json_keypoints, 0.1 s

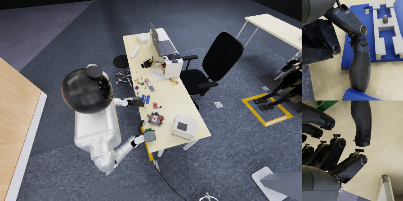R 286 -109 17, 16 44 -88, 99 -13 12, 29, tips 22 90 50, 6 145 131, -22 87 78, -43 102 82, -63 120 75. L 303 193 8, 27 -33 -90, -78 -62 -1, 11, tips 20 -60 64, 13 -124 131, -18 -101 59, -38 -117 63, -56 -130 67. Camera 177 -462 1081, 19 52 -83, 94 -34 0
{"right": {"points": [266.6, -162.1, 122.6, 262.2, -105.9, 13.9, 310.0, -112.0, 19.7], "thumb": [21.8, 90.1, 50.2], "index": [6.4, 145.4, 131.1], "middle": [-22.4, 86.5, 78.2], "ring": [-43.2, 102.2, 81.5], "little": [-62.8, 119.5, 75.4]}, "left": {"points": [270.5, 232.6, 116.6, 290.7, 183.0, 8.1, 315.3, 202.5, 8.3], "thumb": [20.3, -60.1, 63.8], "index": [13.3, -124.4, 130.5], "middle": [-18.1, -101.5, 58.8], "ring": [-37.5, -117.3, 63.5], "little": [-55.6, -129.6, 67.2]}}

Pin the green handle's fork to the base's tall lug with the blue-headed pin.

{"right": {"points": [266.9, -161.3, 119.5, 268.1, -105.8, 11.5, 304.4, -110.5, 15.8], "thumb": [21.8, 90.0, 50.3], "index": [6.2, 138.9, 129.0]}, "left": {"points": [270.3, 232.4, 116.8, 295.1, 186.2, 8.3, 310.7, 198.7, 8.5], "thumb": [20.2, -60.1, 63.7], "index": [13.3, -124.6, 130.6]}}
